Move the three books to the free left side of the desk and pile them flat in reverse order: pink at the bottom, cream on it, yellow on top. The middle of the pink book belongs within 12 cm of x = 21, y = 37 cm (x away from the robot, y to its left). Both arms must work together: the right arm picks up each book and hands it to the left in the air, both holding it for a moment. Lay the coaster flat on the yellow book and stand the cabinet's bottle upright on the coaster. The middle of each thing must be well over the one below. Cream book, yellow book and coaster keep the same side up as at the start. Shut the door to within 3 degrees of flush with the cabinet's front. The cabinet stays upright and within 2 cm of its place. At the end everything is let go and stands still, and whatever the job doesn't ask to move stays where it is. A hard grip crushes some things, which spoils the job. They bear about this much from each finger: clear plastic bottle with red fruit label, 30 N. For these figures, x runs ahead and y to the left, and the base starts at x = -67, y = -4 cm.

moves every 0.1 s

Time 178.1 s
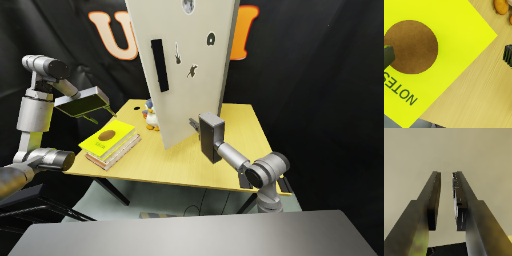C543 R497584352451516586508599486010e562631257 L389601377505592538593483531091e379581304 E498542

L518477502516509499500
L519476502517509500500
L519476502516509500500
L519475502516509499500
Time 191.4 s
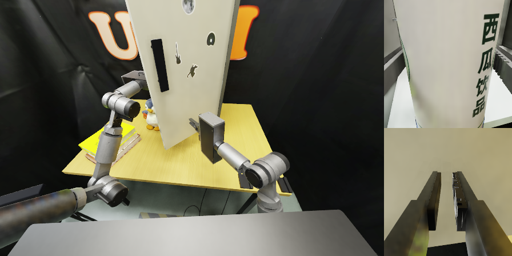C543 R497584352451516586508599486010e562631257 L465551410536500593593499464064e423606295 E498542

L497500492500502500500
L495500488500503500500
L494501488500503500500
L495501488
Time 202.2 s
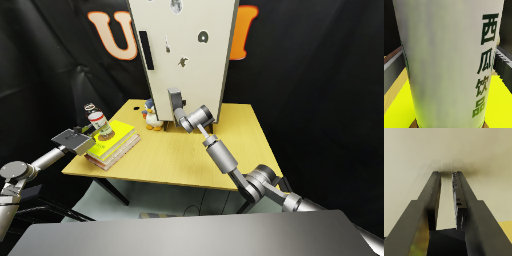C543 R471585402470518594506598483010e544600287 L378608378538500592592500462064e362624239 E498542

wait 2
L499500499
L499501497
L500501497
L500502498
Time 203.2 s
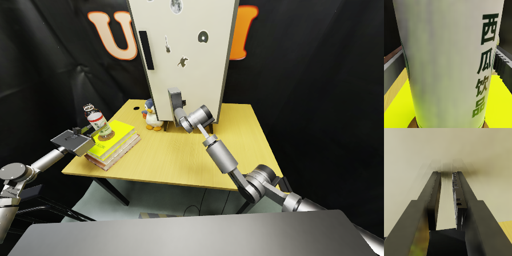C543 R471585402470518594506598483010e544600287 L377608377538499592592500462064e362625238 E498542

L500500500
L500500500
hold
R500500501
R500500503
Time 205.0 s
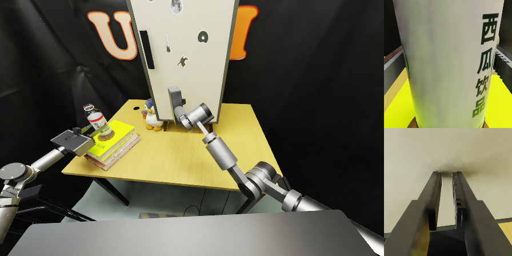C543 R470584405469517594506598484009e544598289 L377608377538499592592500462064e362625238 E498542

hold
hold
L500500500500500500528
L500500500500500500528
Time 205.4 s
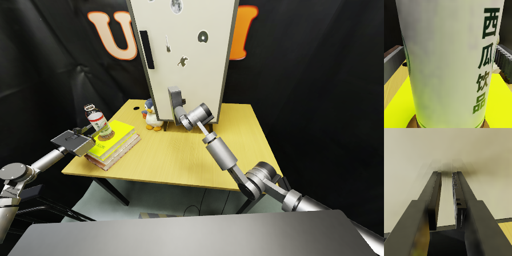C543 R470584405469517594506598484009e544598289 L377608377538500592592500462079e362625238 E498542

L500498500500500500518
L500498500500500500505
hold
hold
hold
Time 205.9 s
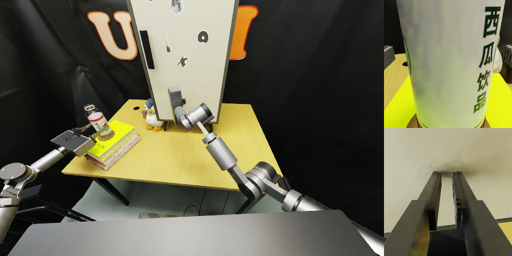C543 R470584405469517594506598484009e544599288 L377608377538500592592500462091e362624237 E498542

R502499494500500500540 L498499494
R504497489500500500540 L496499489
R504498488500500500540 L495500488
R504498488500500500540 L494499487
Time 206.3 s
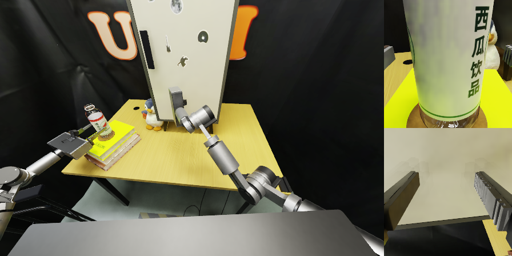C543 R472583400470517594506599484053e544602286 L376608373538500592592500462091e362625234 E498542

R504498488500500500540 L495499487
R504498488500500500533 L495499487
R504498489500500500520 L495500488
R503499491500500500506 L496500490
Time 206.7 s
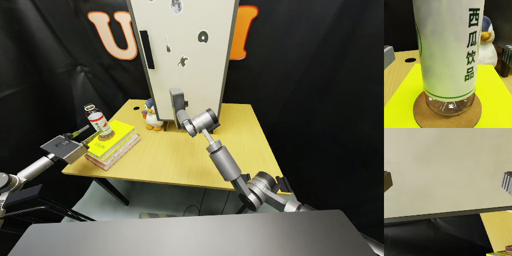C543 R474582395470517594506599484092e545605283 L374608368538500592592500462091e362625230 E498542

R503499491 L496499491
R503498491 L496499491
R502499492 L497499491
R502499493 L497499492
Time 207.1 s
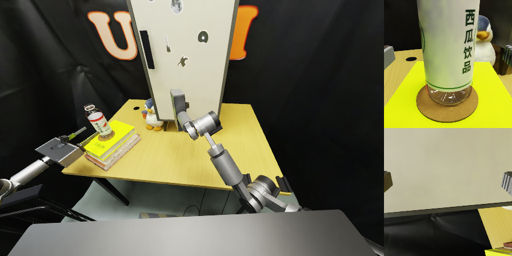C543 R475582392470517594506599484092e545607281 L372608364538500592592500462091e363625227 E498542

R502499493 L497499493
R502499494 L497500494
R502499495 L497500495
R501499495 L498499495
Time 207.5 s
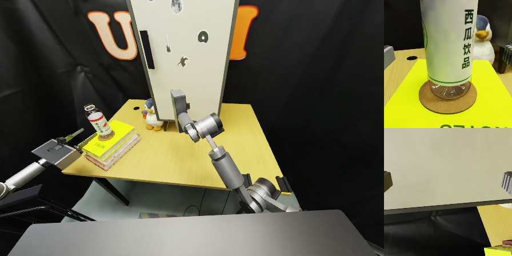C543 R476581389470517594506599484092e545609280 L371608362538500592592500462091e363625225 E498542

R501499496 L498499495
R501499496e505500504 L498500496
R501499496e505500505 L499499496
R502499497 L499499496
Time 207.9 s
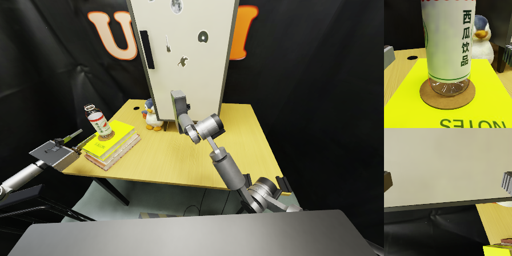C543 R476581388470517594506599484092e546609280 L370608360538500592592500462091e363625223 E498542

R502499497 L498500496
R501499496 L498499496
R501499496 L498499496
R501499496 L499500496e505502499
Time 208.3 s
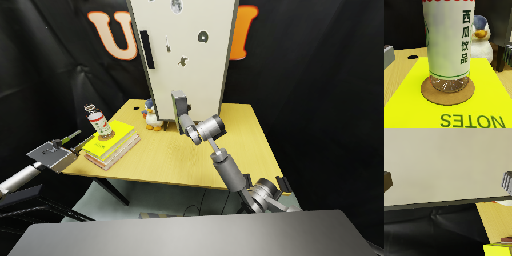C543 R477581386470517594506599484092e546610280 L370608358538500592592500462091e364625222 E498542

R501499497 L499499497
R501499497e504500504 L498499497
R501499496e505500505 L498499496
R501499498 L499499498
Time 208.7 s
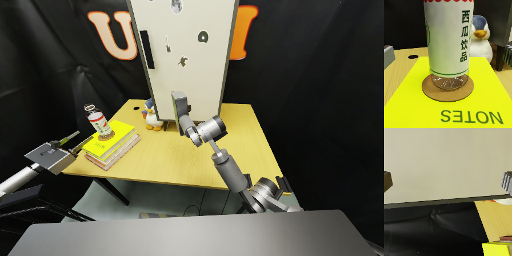C543 R477581385470517594506599484092e547611280 L369608357538500592592500462091e365625221 E498542

hold
hold
hold
hold
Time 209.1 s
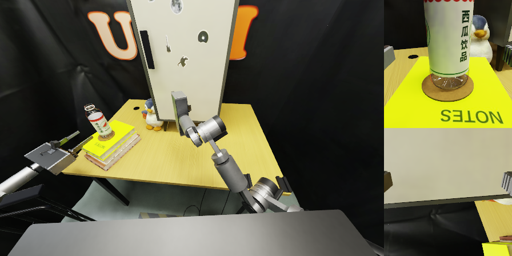C543 R477581385470517594506599484092e548611280 L369608357538500592592500462091e365625221 E498542

hold
hold
hold
hold
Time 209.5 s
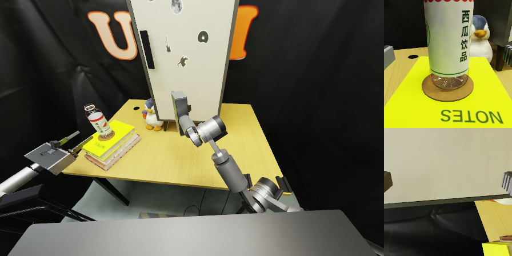C543 R477581385470517594506599484092e548611280 L369608357538500592592500462091e365625221 E498542

hold
hold
hold
hold
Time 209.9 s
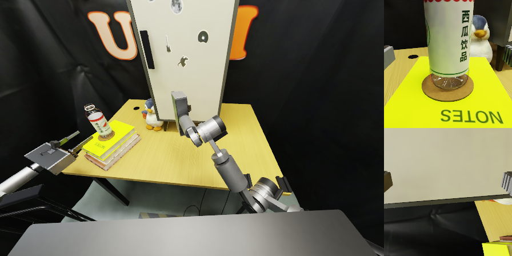C543 R477581385470517594506599484092e548611280 L369608357538500592592500462091e365625221 E498542

done
